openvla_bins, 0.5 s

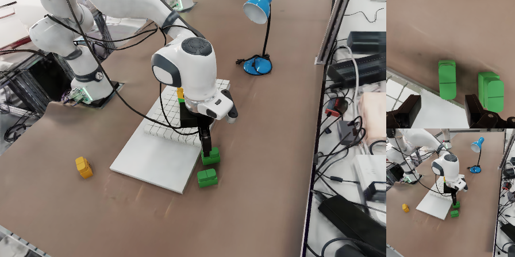R 39 57 782, 9 68 73, 13 72 -68, 59. Camera 722, -12 -65 -75

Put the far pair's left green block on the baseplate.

128 130 128 128 127 128 233
